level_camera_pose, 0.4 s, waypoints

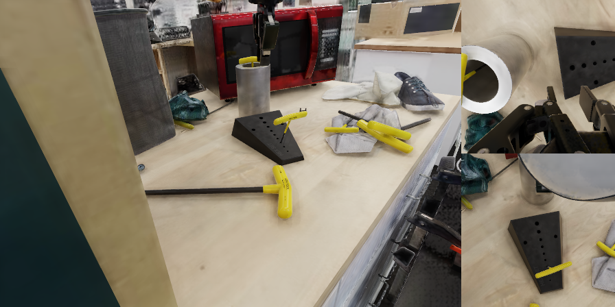R 70 101 626, -4 99 14, 11 15 -98, 32. Camera 293, -4 50 87, 100 8 0
R518525407496599514511515402032

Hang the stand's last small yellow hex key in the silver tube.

R530534364483593533540537416037
